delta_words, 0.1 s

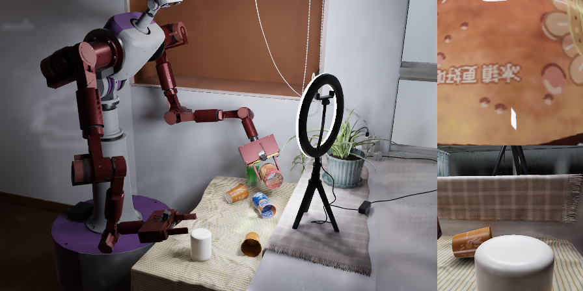R -104 825 1470, 95 -21 -24, -24 0 -97, 92. L 219 825 1894, 37 79 -48, -93 31 -20, 84. Camera 957, 0 34 94, 100 0 0

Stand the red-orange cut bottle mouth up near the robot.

R left 1 down 2 tipaway 0 L left 29 down 2 near 37 tipaway 8 cw 12 tipright 6 close 2
